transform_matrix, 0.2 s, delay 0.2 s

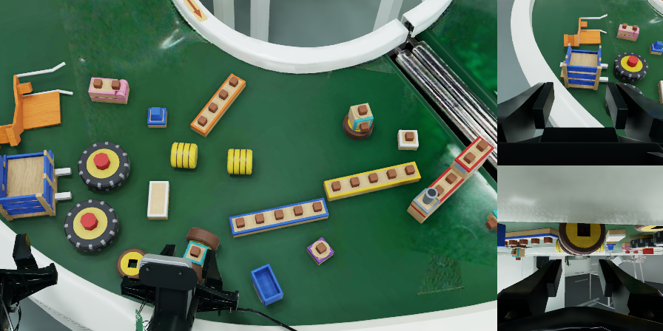R 297 168 67, 88 6 -47, -6 100 0, 47. L 224 406 176, 79 34 -51, 40 -92 1, 52. Camera 10 22 1019, 42 9 -90, 20 -98 0
right matrix: -0.471 -0.060 0.880 0.297 -0.024 0.998 0.055 0.168 -0.882 0.005 -0.471 0.067; gripper: 0.047
left matrix: 0.466 0.399 0.790 0.224 0.209 -0.917 0.340 0.406 0.860 0.006 -0.510 0.176; gripper: 0.052

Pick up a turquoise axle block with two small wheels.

right matrix: -0.496 -0.059 0.866 0.299 -0.065 0.997 0.030 0.166 -0.866 -0.041 -0.499 0.057; gripper: 0.046
left matrix: 0.483 0.395 0.782 0.224 0.219 -0.919 0.329 0.403 0.848 0.012 -0.530 0.173; gripper: 0.051
